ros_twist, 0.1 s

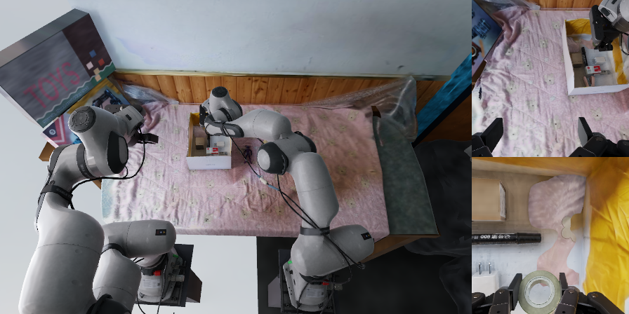R 699 129 56, 18 11 -98, 98 9 19, 48. L 351 356 398, 47 -3 -88, 0 -100 4, 89. Camera -194 -16 1157, 55 2 -84, 5 -100 1

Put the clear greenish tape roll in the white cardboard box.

right_twist: {linear: {x: -0.002, y: -0.005, z: -0.034}, angular: {x: 0.00, y: 0.00, z: 0.00}}
right_gripper: {position: 0.008}
left_twist: {linear: {x: 0.000, y: 0.000, z: 0.000}, angular: {x: 0.00, y: 0.00, z: 0.00}}
left_gripper: {position: 0.089}
